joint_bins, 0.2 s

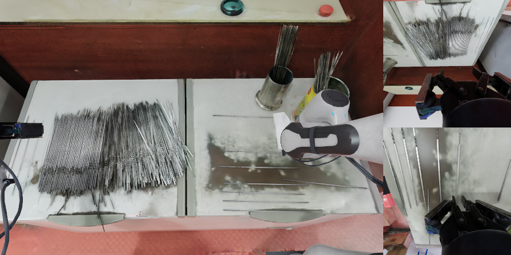R joints -27 7 22 -150 -7 155 92, 428 -382 52, -1 0 -100, 100 -3 -1, 25. L joints 4 -63 6 -158 1 125 8, 347 397 402, 48 -2 -88, 1 100 -2, 88. Camera 79 6 918, 46 -2 -89, -2 -100 1

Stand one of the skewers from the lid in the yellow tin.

129 132 127 129 124 131 131 73 128 128 128 128 128 128 128 255
